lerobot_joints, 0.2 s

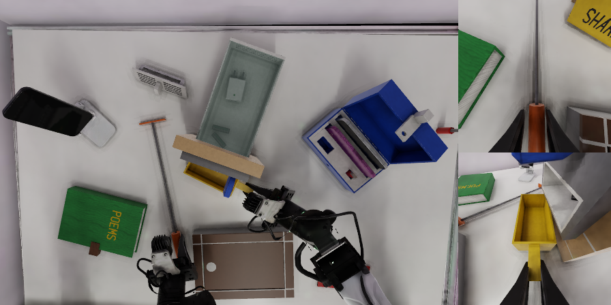R joints 35 127 66 27 -23 -15, 400 -29 33, 38 77 -52, 89 -45 -1, 16. L joints -58 107 53 -22 -35 -65, 263 156 18, 59 12 -80, 18 -98 -2, 31. Camera 537 8 599, -8 2 -100, 0 -100 -2
{"right_j1.pos": 35.4, "right_j2.pos": 127.5, "right_j3.pos": 66.3, "right_j4.pos": 26.8, "right_j5.pos": -23.3, "right_j6.pos": -14.8, "right_grip.pos": 17, "left_j1.pos": -58.1, "left_j2.pos": 107.3, "left_j3.pos": 53.4, "left_j4.pos": -21.8, "left_j5.pos": -34.7, "left_j6.pos": -64.8, "left_grip.pos": 33}

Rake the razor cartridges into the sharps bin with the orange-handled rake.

{"right_j1.pos": 35.4, "right_j2.pos": 127.5, "right_j3.pos": 66.3, "right_j4.pos": 26.8, "right_j5.pos": -23.3, "right_j6.pos": -14.8, "right_grip.pos": 0, "left_j1.pos": -57.9, "left_j2.pos": 107.6, "left_j3.pos": 53.2, "left_j4.pos": -21.0, "left_j5.pos": -34.1, "left_j6.pos": -64.7, "left_grip.pos": 33}
